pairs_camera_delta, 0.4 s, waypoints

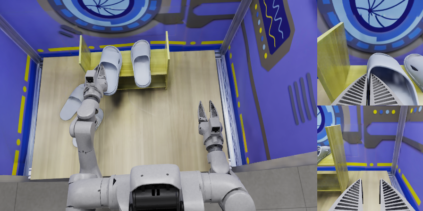R 223 -8 1145, -3 -77 63, 100 -4 0, 38. L -289 -192 1200, -1 -71 71, 100 -2 0, 3. Camera 1398, -1 -30 -95

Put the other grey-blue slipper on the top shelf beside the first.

R: position x=+0 y=+0 z=+0 rotation rx=-0.1 ry=+0.1 rz=+0.0 grip=+1 | L: position x=+8 y=-42 z=+16 rotation rx=+0.5 ry=-0.4 rz=-1.5 grip=-3
